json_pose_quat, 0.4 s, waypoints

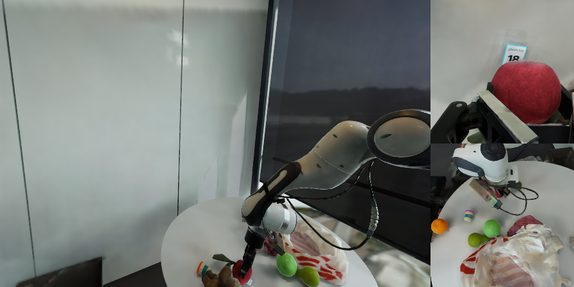R 521 199 59, -2 31 -95, -78 59 21, 69. Camera 2 529 639, 94 -32 -14, -32 -95 7
{"arm": {"position": [0.521, 0.199, 0.059], "rotation": [0.057, -0.428, 0.890, 0.144], "gripper": 0.069}}

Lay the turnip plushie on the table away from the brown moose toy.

{"arm": {"position": [0.701, 0.194, 0.073], "rotation": [0.073, -0.241, 0.960, 0.124], "gripper": 0.030}}
